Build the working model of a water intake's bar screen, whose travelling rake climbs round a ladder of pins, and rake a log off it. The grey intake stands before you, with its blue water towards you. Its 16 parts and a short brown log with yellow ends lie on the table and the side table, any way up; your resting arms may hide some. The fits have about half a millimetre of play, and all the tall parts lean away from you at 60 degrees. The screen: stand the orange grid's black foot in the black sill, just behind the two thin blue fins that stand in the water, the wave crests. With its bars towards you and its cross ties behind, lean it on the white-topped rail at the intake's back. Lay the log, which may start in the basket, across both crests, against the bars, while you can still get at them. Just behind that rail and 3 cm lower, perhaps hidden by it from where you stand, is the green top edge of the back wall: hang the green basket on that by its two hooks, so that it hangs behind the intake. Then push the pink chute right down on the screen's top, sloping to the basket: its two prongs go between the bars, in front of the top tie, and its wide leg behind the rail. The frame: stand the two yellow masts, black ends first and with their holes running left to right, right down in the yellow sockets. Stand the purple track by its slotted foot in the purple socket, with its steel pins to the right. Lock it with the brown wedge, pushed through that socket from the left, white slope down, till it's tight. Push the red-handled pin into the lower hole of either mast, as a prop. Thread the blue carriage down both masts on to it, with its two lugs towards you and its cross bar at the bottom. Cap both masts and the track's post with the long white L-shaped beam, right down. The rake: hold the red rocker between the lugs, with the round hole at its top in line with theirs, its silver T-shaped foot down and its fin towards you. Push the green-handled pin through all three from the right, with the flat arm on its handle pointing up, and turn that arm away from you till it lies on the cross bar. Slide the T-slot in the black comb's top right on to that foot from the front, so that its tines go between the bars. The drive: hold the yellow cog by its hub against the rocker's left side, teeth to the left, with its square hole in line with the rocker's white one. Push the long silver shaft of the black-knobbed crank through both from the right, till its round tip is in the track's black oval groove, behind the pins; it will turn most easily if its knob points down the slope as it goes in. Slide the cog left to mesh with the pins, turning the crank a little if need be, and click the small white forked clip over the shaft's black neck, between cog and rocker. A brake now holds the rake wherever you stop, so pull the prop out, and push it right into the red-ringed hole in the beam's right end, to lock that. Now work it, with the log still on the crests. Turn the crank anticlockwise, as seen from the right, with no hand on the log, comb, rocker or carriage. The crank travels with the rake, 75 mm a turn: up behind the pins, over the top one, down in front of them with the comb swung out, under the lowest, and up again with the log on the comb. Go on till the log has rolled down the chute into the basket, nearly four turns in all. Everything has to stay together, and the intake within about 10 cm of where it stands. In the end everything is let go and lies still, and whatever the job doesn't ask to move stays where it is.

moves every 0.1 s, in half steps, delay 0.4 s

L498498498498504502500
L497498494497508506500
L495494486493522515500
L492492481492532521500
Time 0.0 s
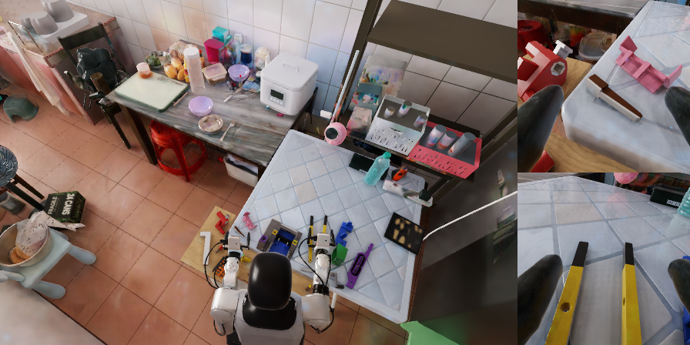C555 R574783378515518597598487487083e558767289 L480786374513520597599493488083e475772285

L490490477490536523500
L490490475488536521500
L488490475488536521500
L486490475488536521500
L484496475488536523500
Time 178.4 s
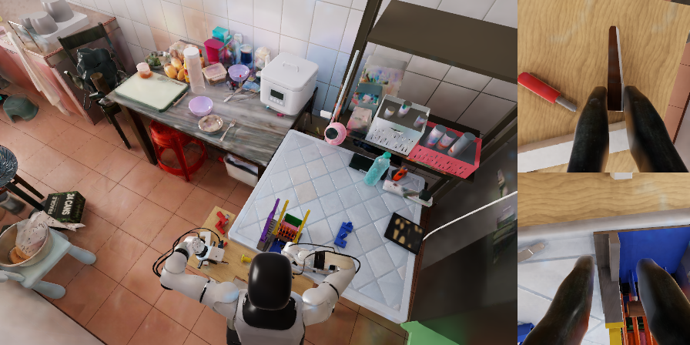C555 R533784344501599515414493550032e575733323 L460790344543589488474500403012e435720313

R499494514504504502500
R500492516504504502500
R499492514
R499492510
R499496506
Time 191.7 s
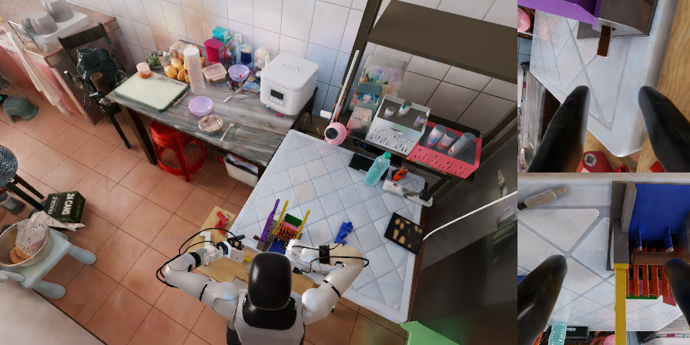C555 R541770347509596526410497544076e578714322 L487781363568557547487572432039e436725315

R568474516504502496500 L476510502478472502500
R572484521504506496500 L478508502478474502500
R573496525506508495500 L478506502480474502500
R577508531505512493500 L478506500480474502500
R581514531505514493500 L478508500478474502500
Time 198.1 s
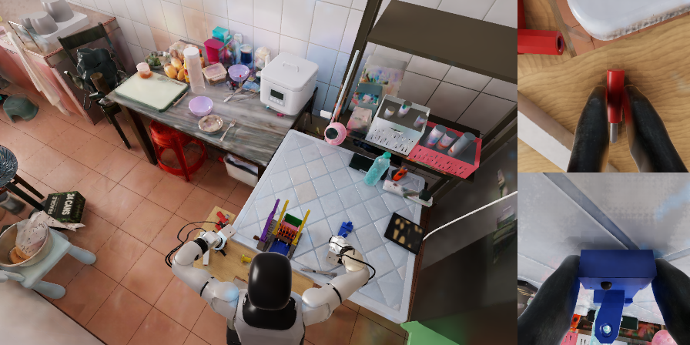C555 R597795365534588534415514550050e583724316 L463797363520596520570500429012e440726323

R498490504 L508488503
R501488506 L507488507
R503488508 L507490507
R503488508 L505492508
R503492506 L503494506
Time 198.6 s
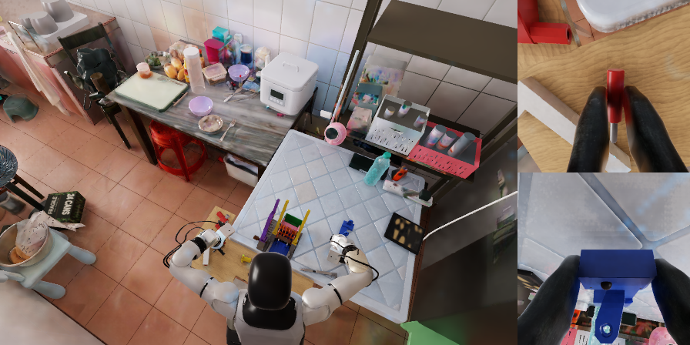C555 R597790365534588533414515549050e584720315 L462791362518597519570501428012e439723322

R502494504 L502496504
R502496502
R502498502
hold
hold
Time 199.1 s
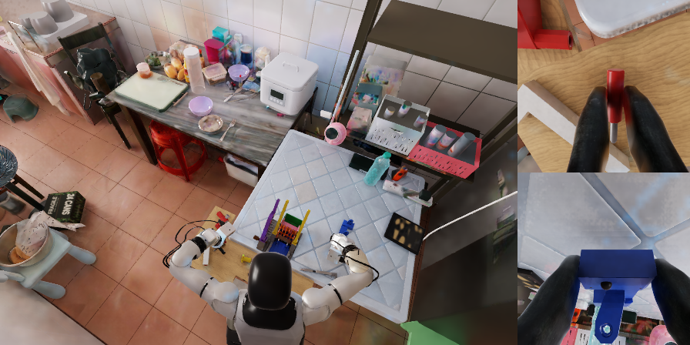C555 R597789365534588533415514550050e584720314 L463790363519596520570501428012e439723322

hold
R474502484500496500490
R449506469500494502490
R436510462500492504490
R430512460500492504490
R430510458500492502490
R430508456500492502490
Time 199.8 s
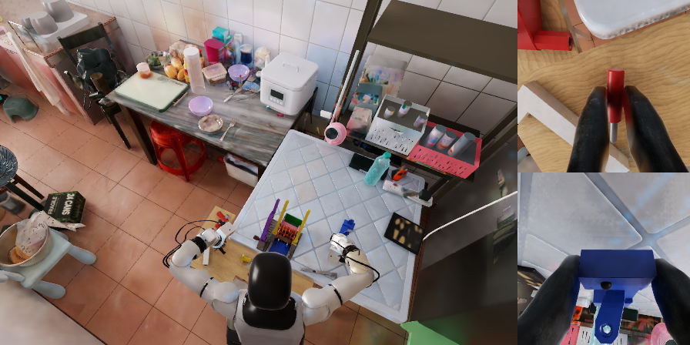C555 R596788364535587534415514551050e585720314 L463790363520596520570500428012e439723322

R434508460502490502490
R445506467502492500490
R453506472502492500490
R462506475500494500490
R468508475500494502490
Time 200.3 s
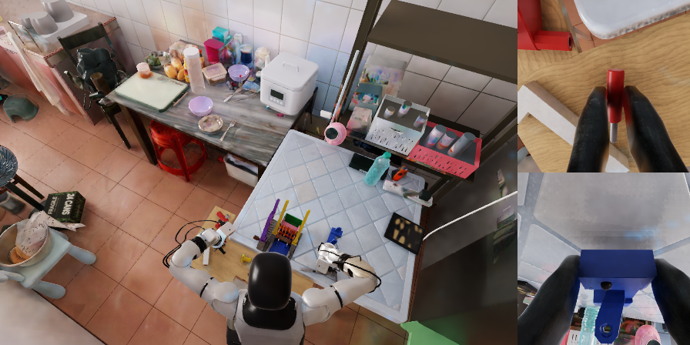C555 R582790355531588535413512547050e586720310 L463790363520596520570500428012e439723322

R472508479498494502490
R478506484498494500490
R485512487
R491518491
R493516491
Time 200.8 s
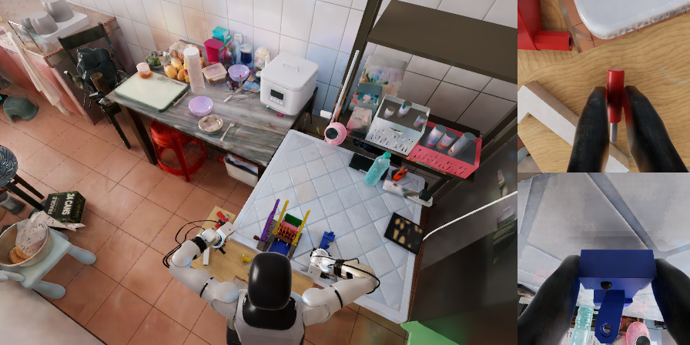C555 R574791351530588538412511545050e587722310 L463790363520596520570500428012e439723322

R495514494
R495514494
R495516492
R495514492
R495510492
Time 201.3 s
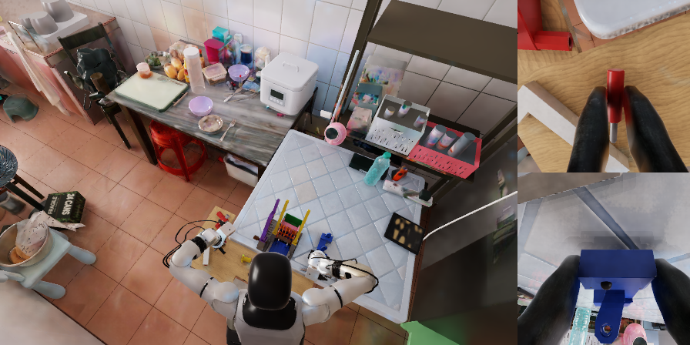C555 R572792349530588537411511544050e586723311 L463790363520596520570500428012e439723322

R495508494
R493506493
R495506492
R493506493
R493506495
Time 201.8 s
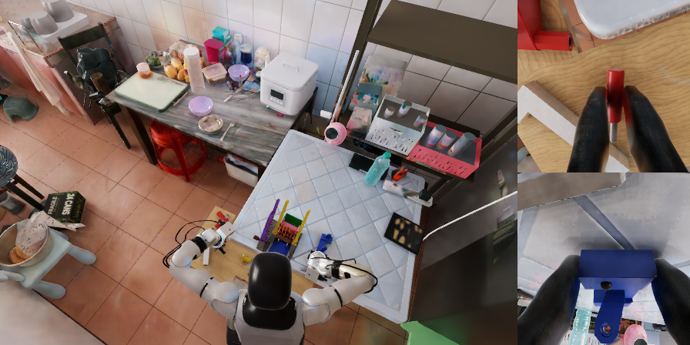C555 R572794349530588538411512545050e586724311 L463790363520596520570500428012e439723322

R495504494
R495504494
R497504494
R499504494
R500504496
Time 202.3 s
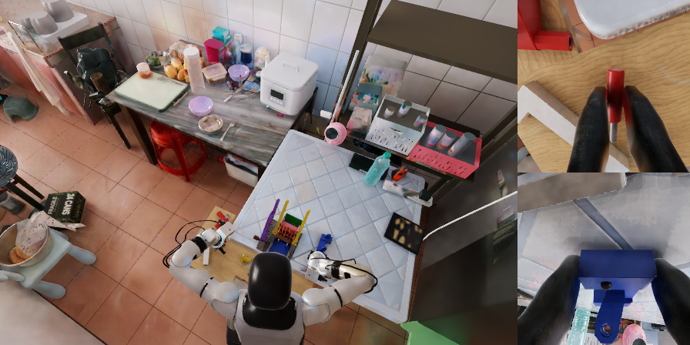C555 R572794349530587538411512544050e586724311 L463790363520596520570500428012e439723322

R500504496
R500504496
R500504496
R500502496
R500502496
R500502496
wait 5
R500500500
R500500502
R500500502500500500514
R502500500500502500514
R502498502500502500511
hold
hold
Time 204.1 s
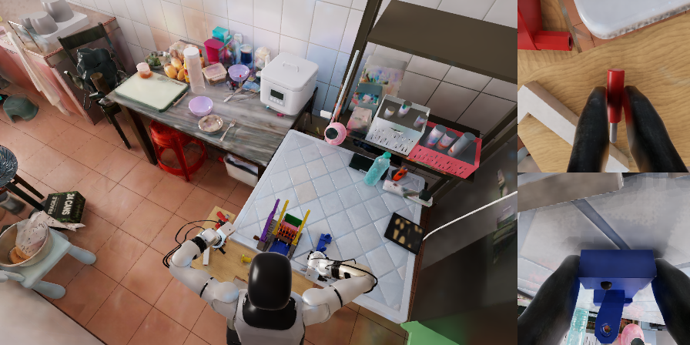C555 R571794349530588538410512543051e586724311 L463790363520596520570500428012e439723322

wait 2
R494490499
R491482495
R489470489
R493460493
R496460502506512503470
R495464513505520508470
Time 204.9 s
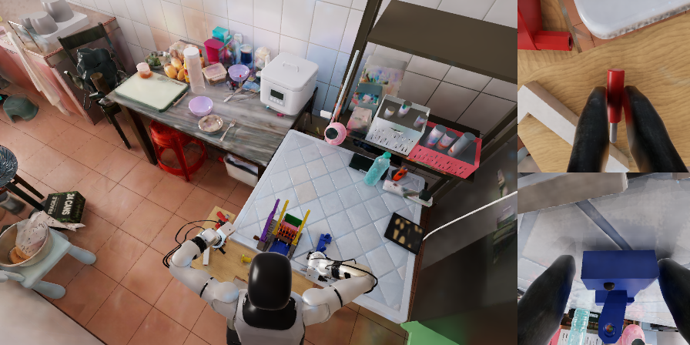C555 R571794348529588537410512543062e586724311 L463790363520596520570500428012e439723322

R500464516503532514483
R502460518501540516500
R503458516500546518500
R502456518500546520500
R506460518500548520500
